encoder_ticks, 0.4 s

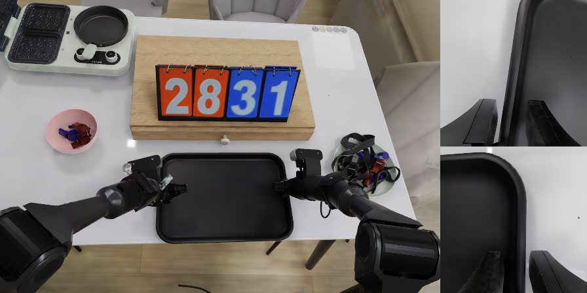R joints -9 94 -37 53 18 -57, 324 -290 20, 43 18 -89, 4 -98 -18, 18. L joints -42 109 -59 13 22 -59, 305 46 19, 33 -15 -93, 7 -98 18, 19. Camera -9 -8 869, 47 -11 -88, -6 -99 10
1943,3120,1625,2653,2250,1399,18,1575,3290,1379,2192,2298,1373,19

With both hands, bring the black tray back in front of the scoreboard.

1947,3124,1624,2664,2250,1346,32,1570,3291,1381,2197,2297,1363,32
